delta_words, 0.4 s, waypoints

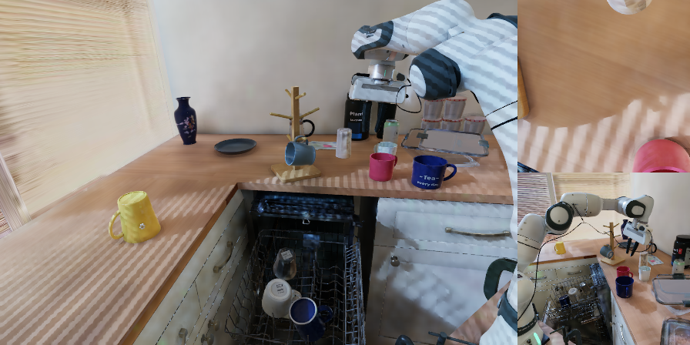R 393 310 1032, -16 96 -22, 98 19 9, 32. Camera 478, -3 40 91, 100 7 0

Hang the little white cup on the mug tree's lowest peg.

R right 45 down 12 away 28 tipaway 14 ccw 23 tipright 9 open 1
